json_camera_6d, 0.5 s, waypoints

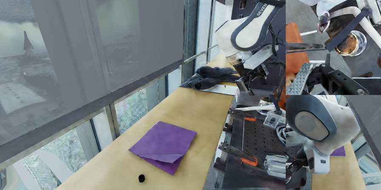R 541 -25 648, 59 80 14, -80 60 -7, 79. Camera 517, -9 -91 -40
{"arm": {"position": [0.541, -0.025, 0.648], "rotation": [0.136, 0.071, -0.988, -0.797, 0.600, -0.067], "gripper": 0.079}}

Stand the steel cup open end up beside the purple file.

{"arm": {"position": [0.538, -0.002, 0.674], "rotation": [0.250, -0.364, -0.897, -0.686, 0.588, -0.429], "gripper": 0.080}}
